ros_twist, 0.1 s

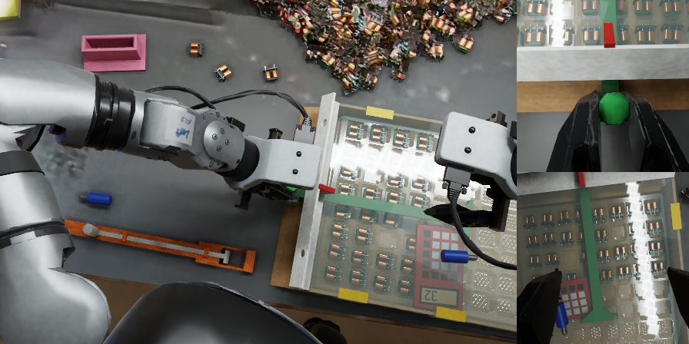R 312 -99 142, -11 48 -87, 98 21 -1, 79. L 243 44 53, 17 -60 -78, -96 -28 0, 18. Camera 100 17 724, 20 11 -97, 47 -88 0

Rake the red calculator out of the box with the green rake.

right_twist: {linear: {x: 0.000, y: 0.000, z: 0.000}, angular: {x: 0.00, y: 0.00, z: 0.00}}
right_gripper: {position: 0.080}
left_twist: {linear: {x: -0.028, y: -0.006, z: 0.001}, angular: {x: 0.00, y: 0.00, z: 0.00}}
left_gripper: {position: 0.000}
